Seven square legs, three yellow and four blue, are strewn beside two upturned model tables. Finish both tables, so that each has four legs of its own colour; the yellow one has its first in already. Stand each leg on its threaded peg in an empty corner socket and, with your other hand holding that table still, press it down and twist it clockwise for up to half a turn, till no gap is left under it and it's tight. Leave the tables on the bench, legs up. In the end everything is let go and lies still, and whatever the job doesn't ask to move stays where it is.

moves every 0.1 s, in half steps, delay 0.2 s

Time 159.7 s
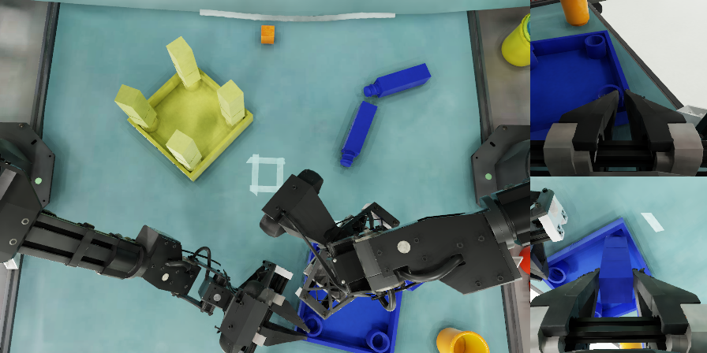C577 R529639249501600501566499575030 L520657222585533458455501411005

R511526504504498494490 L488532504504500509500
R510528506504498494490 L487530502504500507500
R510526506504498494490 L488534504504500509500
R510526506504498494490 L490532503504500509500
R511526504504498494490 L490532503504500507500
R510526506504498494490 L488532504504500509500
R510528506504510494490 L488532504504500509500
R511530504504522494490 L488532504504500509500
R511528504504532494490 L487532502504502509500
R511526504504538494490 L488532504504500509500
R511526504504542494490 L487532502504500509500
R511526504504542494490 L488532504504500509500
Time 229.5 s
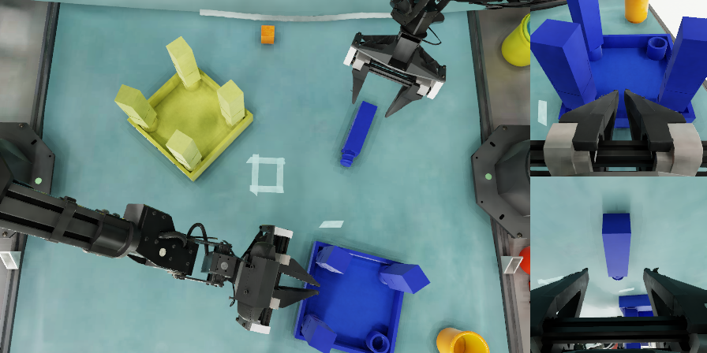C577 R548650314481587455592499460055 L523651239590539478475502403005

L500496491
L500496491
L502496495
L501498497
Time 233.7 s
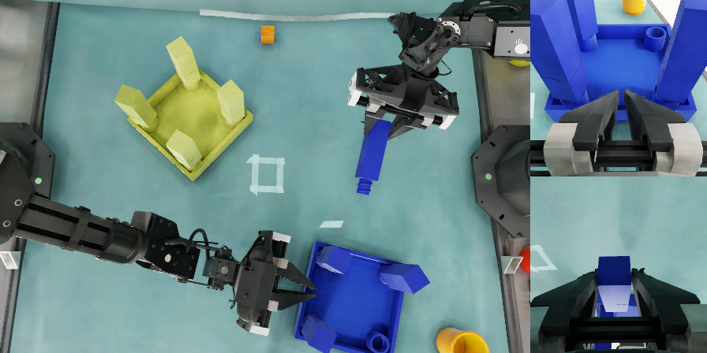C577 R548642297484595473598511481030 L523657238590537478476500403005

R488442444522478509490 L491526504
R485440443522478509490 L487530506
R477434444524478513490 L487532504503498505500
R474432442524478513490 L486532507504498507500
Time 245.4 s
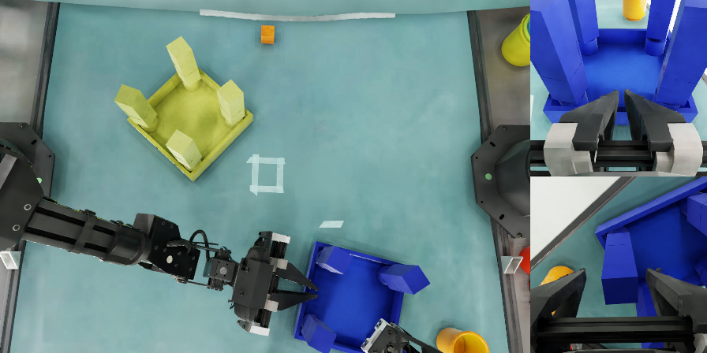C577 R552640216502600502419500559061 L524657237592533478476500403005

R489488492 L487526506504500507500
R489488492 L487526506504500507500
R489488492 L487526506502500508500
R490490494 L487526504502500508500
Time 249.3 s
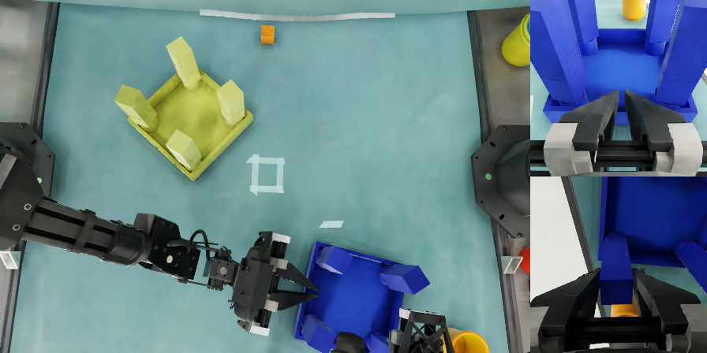C577 R549640215501600502518498598030 L524657237592533478476500403005

R508520507504504496490 L487528509502498508500
R507520510504504496490 L486528507502500508500
R507520510504504496490 L487526506504500507500
R507520510504504496490 L487528506504500507500
R509520509504504496490 L487528506502500508500
R507520510504504496490 L488526508502500508500
R508520507504504496490 L487528506504500507500
R507520510504504496490 L487528509504500509500
R507520510504504496490 L487526506502500508500
R507520510504504496490 L487528506502500508500
R508520507504504496490 L487526506504500507500
R509520509504504496490 L486528507502500508500
R508522507504516496490 L487528506502500508500
R508526507504528496490 L487526506504500507500
R507526505503538496490 L487526506504500507500
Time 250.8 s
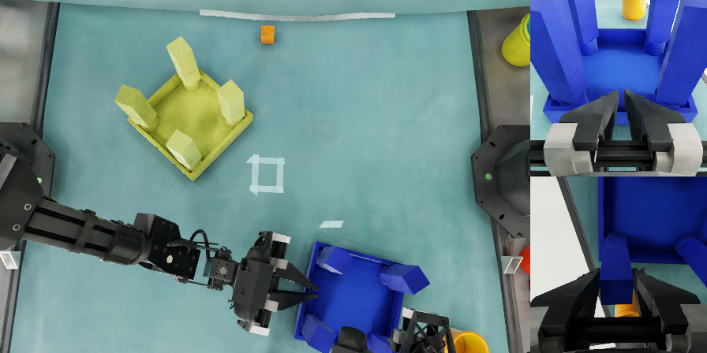C577 R549640215501600502522498598030 L524657237592533477476500403005

R508524507504542498490 L486528507502500508500
R506524508505546497490 L487526506502500508500
R507524505504546496490 L487528506504498507500
R508526507504546496490 L487528506504498507500
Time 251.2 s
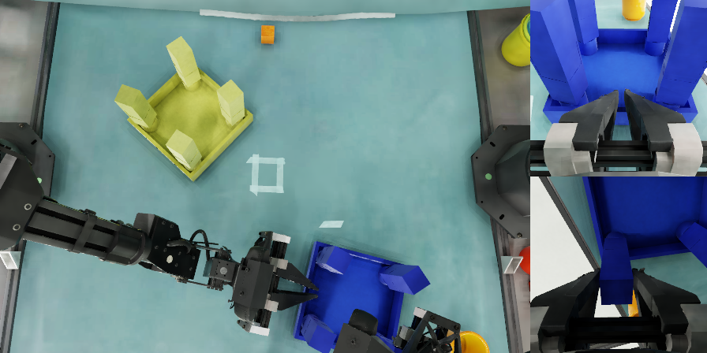C577 R549640215501600502545498589030 L524657237592533477476500403005

R506524508505546497490 L487528506502500508500
R505524506504530498490 L487528506502500508500
R508524507504514496490 L488528508502500508500
R508524507503506496490 L487528509504500507500
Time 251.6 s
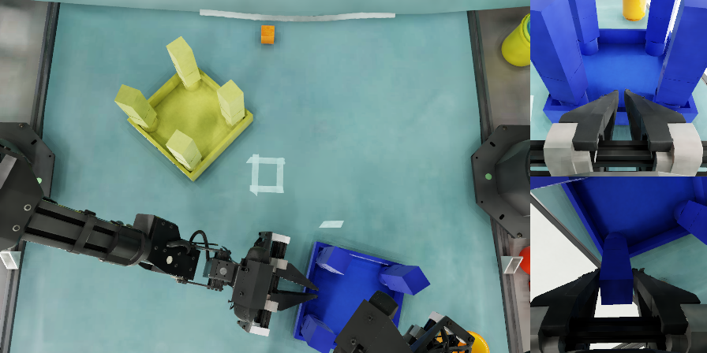C577 R549640215501600502565498576030 L524657237592533478476500403005

R507522505503504496490 L486528507503500510500
R508524507504504496490 L486528507503500510500
R508524507504504496490 L487528506502500508500
R507524505503504496490 L488526508502500508500
R506524508504504496490 L487528509502500508500
R508524507504504496490 L487528509502498508500
R507524505503504496490 L486528507504498507500
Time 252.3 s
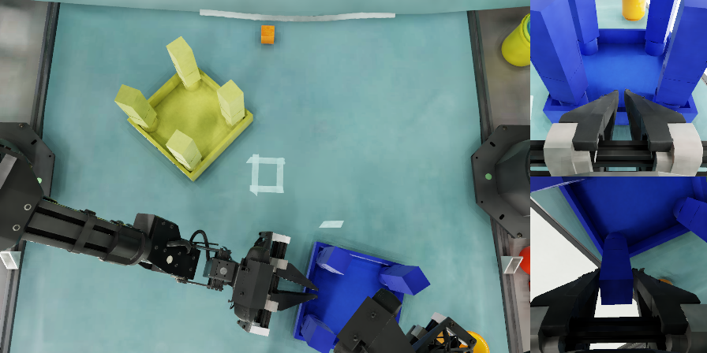C577 R549640215501600502566498575030 L524657237592533477476500403005

R508524507504504496490 L488528508504500507500
R506524508504504496490 L487528506504500507500
R508524507504504496490 L488526508502500508500
R506524508504504496490 L488526508502500508500
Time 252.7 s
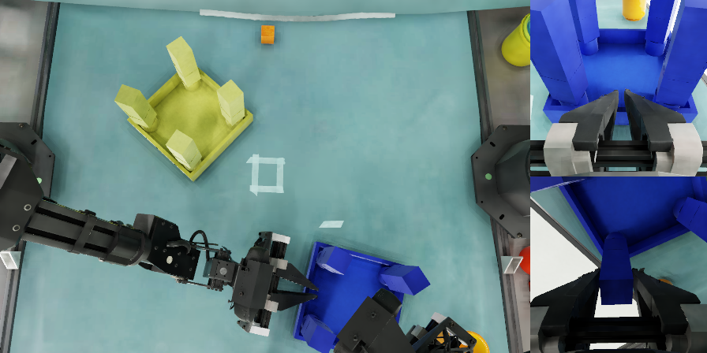C577 R549640215501600502566498575030 L524657237592533478476500403005

R508524507504504496490 L486528507504500507500
R507524505503516496490 L487528509502500508500
R507524505503528496490 L488528508502500508500
R507524505504546496490 L488528508504500507500
R508524507504560496490 L488528508502498508500
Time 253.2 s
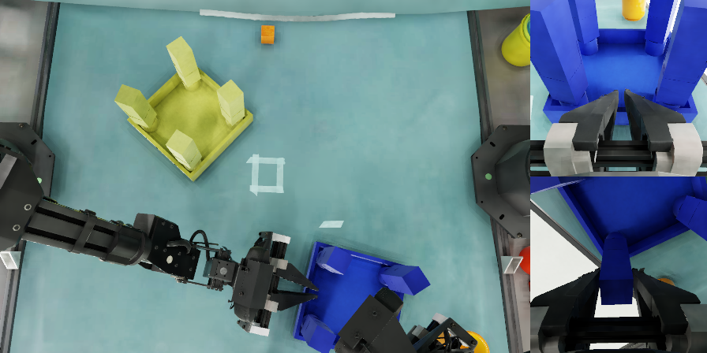C577 R549640215501600501571498571030 L524657237592533477476500403005

R508524507505566497490 L488526508502498508500
R508524507505568497490 L486528507502498508500
R510524511504548496490 L487528509504500509500
R510522511504526494490 L487526506504500507500
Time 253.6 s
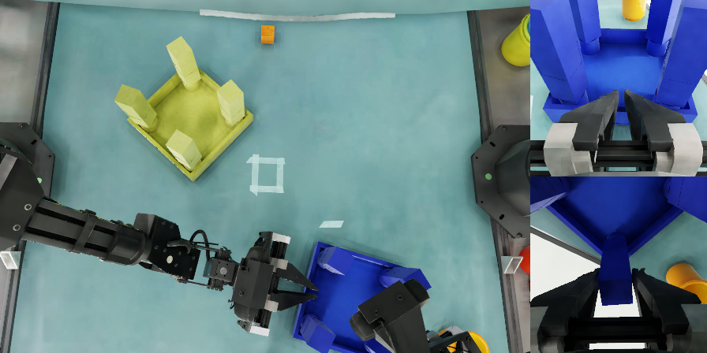C577 R548640214499600501591500542032 L524657237592533478476500403005

R513522513505514493490 L487528504504500507500
R513522513505512493490 L486528507503500510500
R513522513505512493490 L487528504503500510500
R513522513505510493490 L487528506504500507500
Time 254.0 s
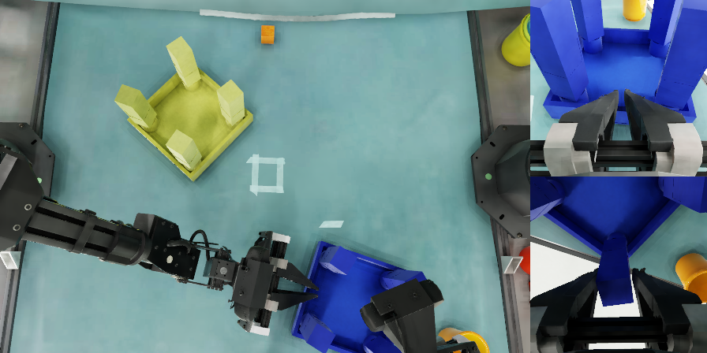C577 R548640214499600501594501535032 L524657237592533478476500403005

R511520513505508493490 L487528504504500507500
R512520512505508493490 L485530505504500509500
R511520513505506493490 L487530504504500509500
R512522512505506493490 L487526506502500508500
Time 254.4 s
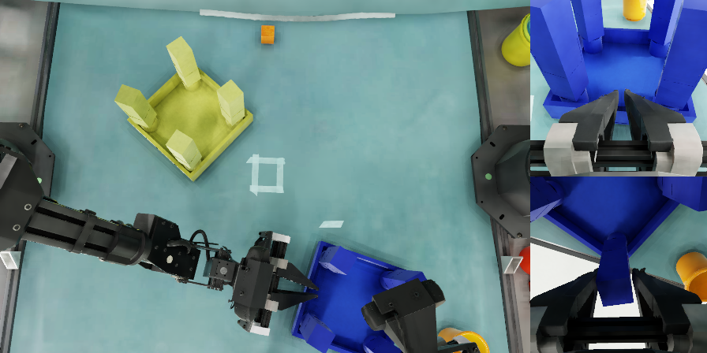C577 R548640214499600501594501534032 L524657237592533478476500403005

R511520513505506493490 L486528507502500508500
R512520512505506493490 L486528507502500508500
R512520512505506493490 L487528506502500508500
R511520513505506493490 L487530504503500510500
R512520512505506493490 L487526506502500508500
R511520513505504493490 L486530507503500510500
R512520512505504493490 L486528507504500507500
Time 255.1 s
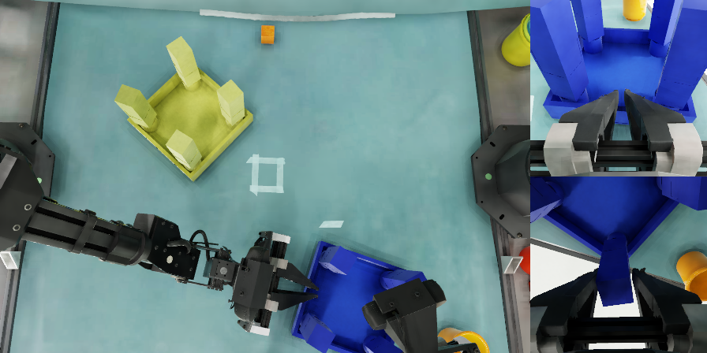C577 R548640214499600501594501533032 L524657237592533478476500403005

R512520512505504493490 L486528507502500508500
R511520513505504493490 L487528504502500508500
R511522513505504493490 L486530507503500510500
R511520513505504493490 L487528506502500508500
R512522514505504493490 L487526504504500507500
R511520513505504493490 L487528506502500508500
R511520513505504493490 L487526504502500508500
R507512505505504493525 L493510504502500504500
R502502499505504493525 L501494502500500500500
R502486499504502496516 L498478501
R494464496 L497462504
R496454497 L472452511
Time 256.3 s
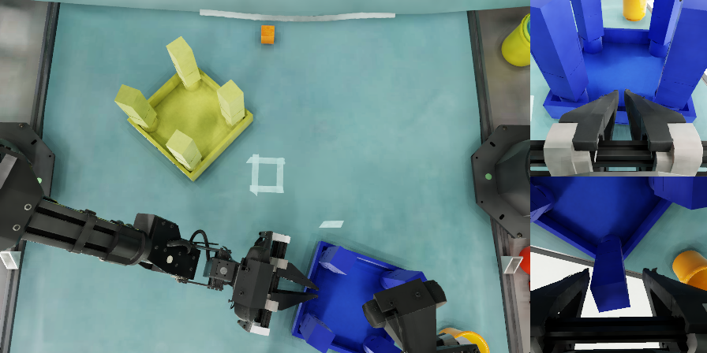C577 R549641214503600503595496530055 L524657237591535478476500403005

R496440497 L447446515
R496432500 L433444517
R516428519496498504500 L444428517500500496540
R537426540496496506500 L457410517500500496540
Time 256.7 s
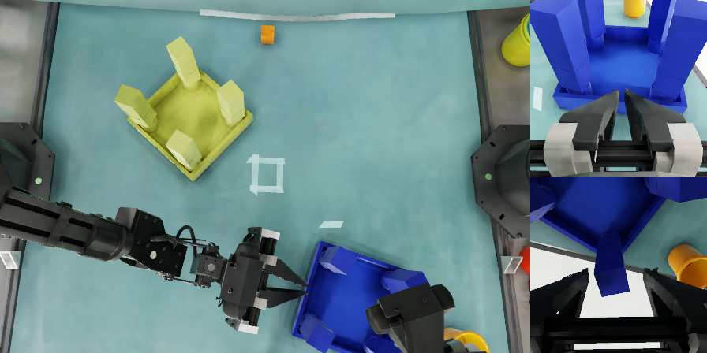C577 R549634214504600504595495530055 L516652239591536478476500403005

R549432549495494507500 L469404518500500496533
R553446554497496504500 L471410519500500496514
R546460549 L476426519499498498505
R541468542499494503500 L479438517
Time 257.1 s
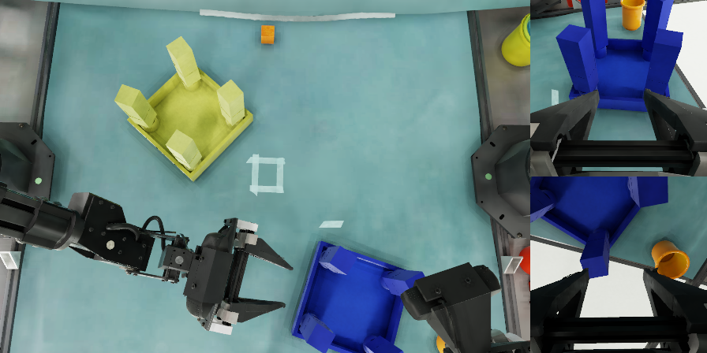C577 R555623221501600501595499530055 L510638241591535477476500403051

R524482526 L488462512
R511492513 L495478509
R504500507 L499490507
R503502505 L499488507
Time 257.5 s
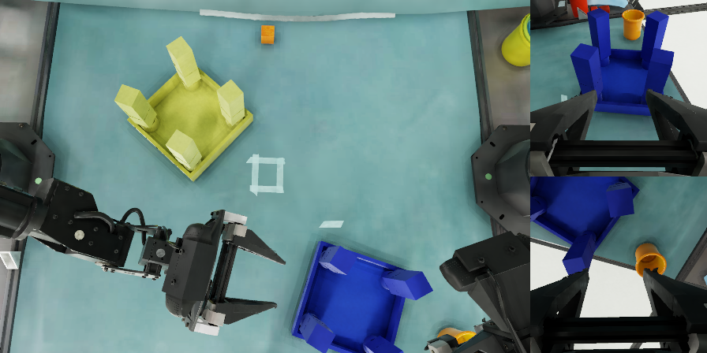C577 R560618225500600500595500531055 L507631242591536478477499403051

R503502505 L499488507
R503502505 L499490507
R502500504 L500492504
L500494504
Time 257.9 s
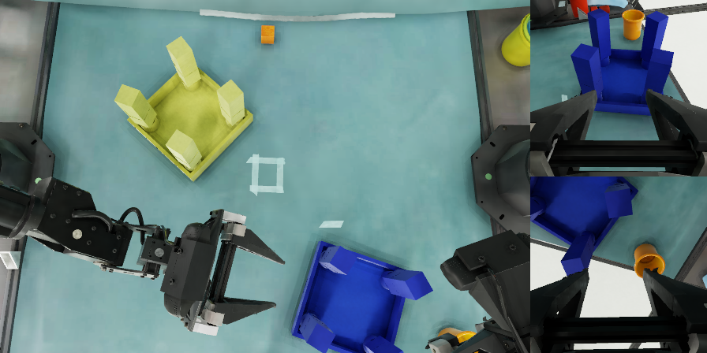C577 R560619226500600500595500532055 L507631243591535478477499403051

L500498504
L502498504
hold
hold
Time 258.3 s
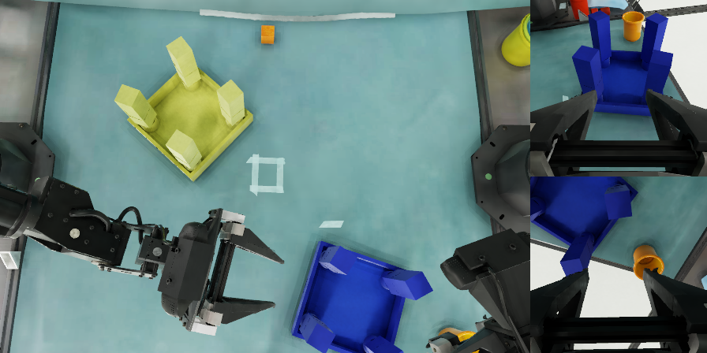C577 R560619226500600500595500532055 L507630243591535478477500403051

hold
hold
hold
hold
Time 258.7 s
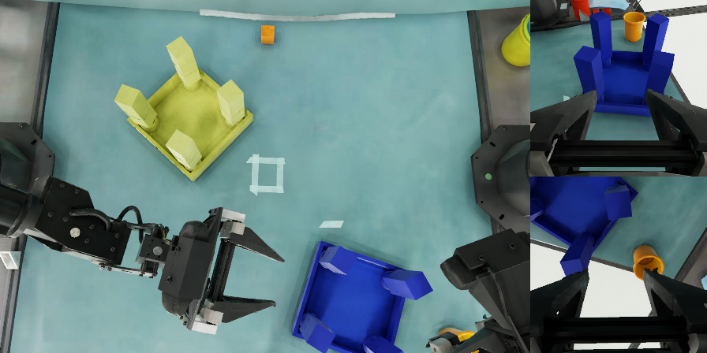C577 R560619226500600501595500532055 L507630243591535478477500403051

hold
hold
hold
hold
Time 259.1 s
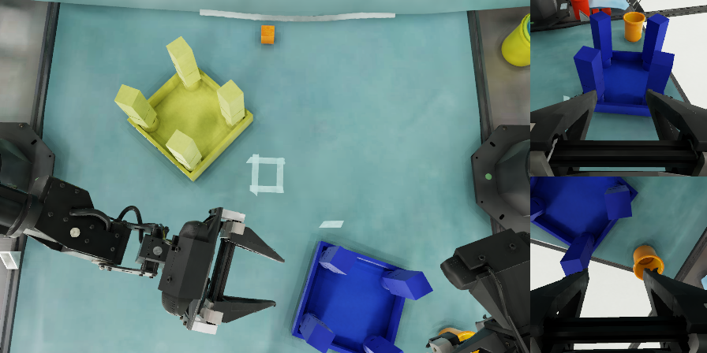C577 R560618226500600500595500532055 L507630243591535478477500403051

hold
hold
hold
hold
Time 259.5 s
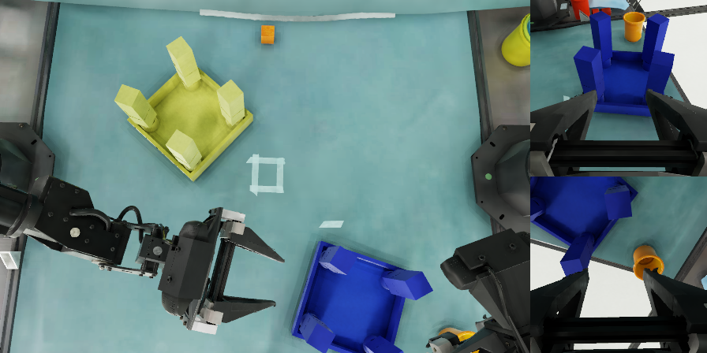C577 R560618226500600500595500532055 L507630243591535478477500403051

done
